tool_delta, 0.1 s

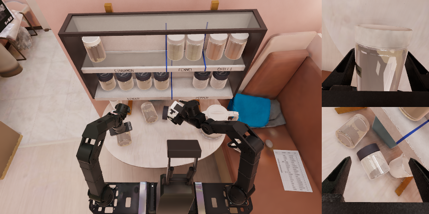R 55 848 563, -51 49 71, 61 -38 70, 99. L -235 937 475, -6 96 26, 95 -2 30, 79. Camera 1320, -2 82 57, 100 3 0

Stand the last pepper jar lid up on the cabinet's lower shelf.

R475493503511486488501 L500500500500500500460
